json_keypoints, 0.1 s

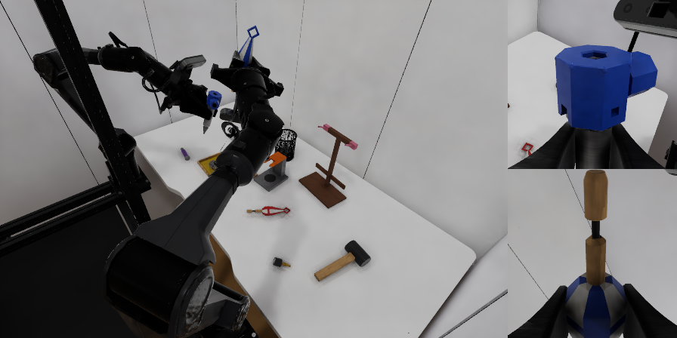R 247 -49 490, 47 86 19, -85 39 36, 29. L 183 4 369, 35 -86 -37, -88 -44 19, 18. Camera -83 -512 696, 46 59 -67, 79 -61 0
{"right": {"points": [190.5, -153.0, 468.2, 267.7, -58.9, 481.7, 225.7, -39.9, 499.2]}, "left": {"points": [141.0, 107.2, 414.0, 166.4, -4.2, 372.9, 199.4, 12.3, 365.7]}}

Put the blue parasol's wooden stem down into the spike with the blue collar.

{"right": {"points": [183.2, -146.0, 474.3, 239.1, -41.9, 497.5, 221.3, -35.6, 504.0]}, "left": {"points": [142.1, 102.9, 415.5, 176.9, -5.0, 374.9, 194.6, 3.8, 371.6]}}
